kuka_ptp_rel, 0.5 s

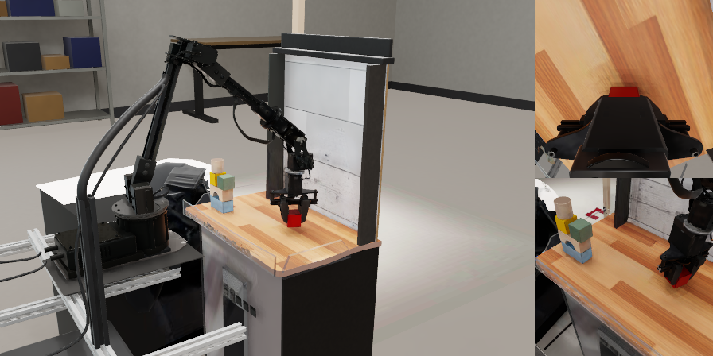R joints -10 20 22 2 51 -75, 305 -65 36, -3 0 -100, 89 -45 -2, 28. Camera -335 -896 445, 54 79 -30, 82 -57 0

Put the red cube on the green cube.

PTP_REL {A1 10.52, A2 -9.68, A3 3.94, A4 -0.30, A5 6.25, A6 1.62}
GRIP(0.0)
